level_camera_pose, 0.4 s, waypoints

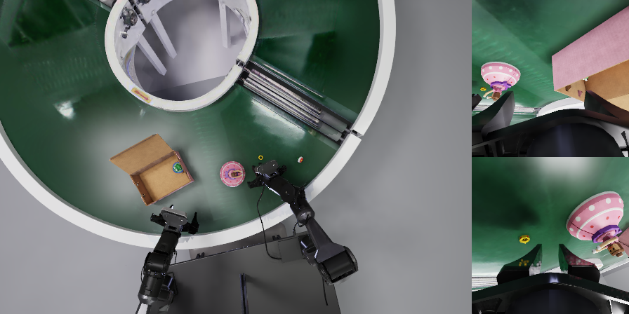R 91 1133 6, -46 79 41, -87 -30 -40, 23. L -180 1033 -152, 14 76 63, -97 -4 26, 80. Camera 1189, 1 100 4, 100 -1 0
R523783252454579541413470460023 L455758212514576563403496526080

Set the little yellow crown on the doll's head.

R526784254463576553411488456030 L455758212513576563403496526080
